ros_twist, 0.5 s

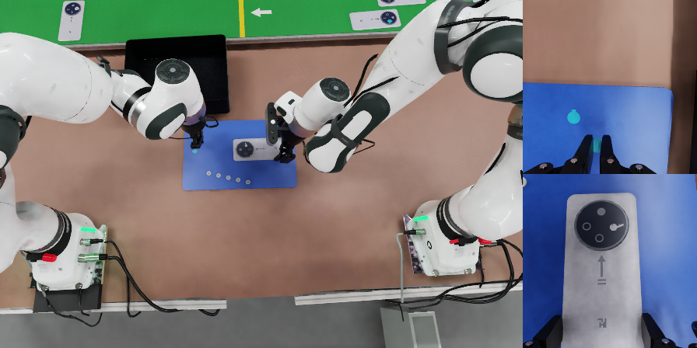R 256 -73 9, 0 34 -94, 100 1 0, 73. L 283 164 37, 0 1 -100, 100 3 0, 11. Camera -158 -8 1029, 31 -1 -95, -4 -100 0

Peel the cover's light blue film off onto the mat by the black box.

right_twist: {linear: {x: 0.000, y: 0.000, z: 0.000}, angular: {x: 0.00, y: 0.00, z: 0.00}}
right_gripper: {position: 0.060}
left_twist: {linear: {x: 0.001, y: 0.015, z: -0.037}, angular: {x: 0.00, y: 0.00, z: 0.00}}
left_gripper: {position: 0.004}
